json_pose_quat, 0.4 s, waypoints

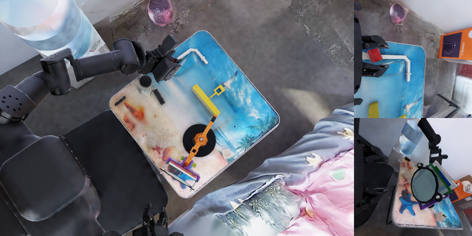R 127 -247 149, 50 71 -49, 37 -69 -62, 59. L 584 198 53, 64 -5 -77, -1 -100 6, 40. Camera 313 -153 1497, 7 9 -99, 78 -62 0
{"right": {"position": [0.127, -0.247, 0.149], "rotation": [0.387, -0.862, -0.072, -0.321], "gripper": 0.059}, "left": {"position": [0.584, 0.198, 0.053], "rotation": [0.029, 0.940, 0.007, 0.339], "gripper": 0.040}}

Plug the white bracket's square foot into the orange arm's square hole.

{"right": {"position": [0.127, -0.246, 0.150], "rotation": [0.387, -0.861, -0.073, -0.320], "gripper": 0.060}, "left": {"position": [0.611, 0.194, 0.019]}}
